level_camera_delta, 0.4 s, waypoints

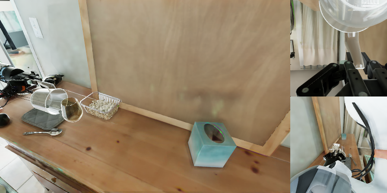R -503 352 601, 96 5 -28, 28 0 96, 21. Camera 524, 3 57 82, 100 -5 0

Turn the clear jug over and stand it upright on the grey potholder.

R499506509500499501508
